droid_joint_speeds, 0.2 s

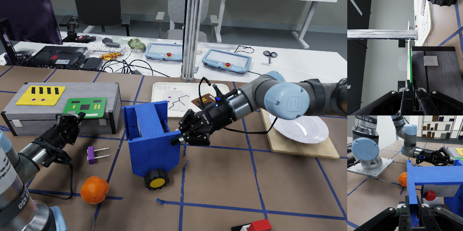R joints 96 -75 114 -103 -31 -119, 406 35 179, -31 83 -46, 94 35 -1, 13. L joints -48 -107 -143 -109 -29 269, 535 363 119, 95 -32 -1, -1 0 -100, 5. Camera -30 24 642, 76 3 -65, 7 -100 4

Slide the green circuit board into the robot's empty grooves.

[0.00, 0.00, 0.00, 0.00, 0.00, 0.00, 1.00, 0.00, 0.28, 0.05, -0.33, 0.00, 0.00, 1.00]
